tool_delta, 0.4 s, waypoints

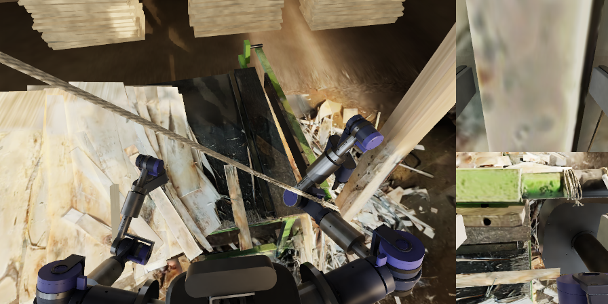R 393 974 548, 1 100 -8, 15 -8 -99, 90. L -389 1268 631, -1 100 1, 81 0 58, 73. Camera 2148, -2 82 57, 100 2 0

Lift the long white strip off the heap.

R500500500 L500500495500501500459
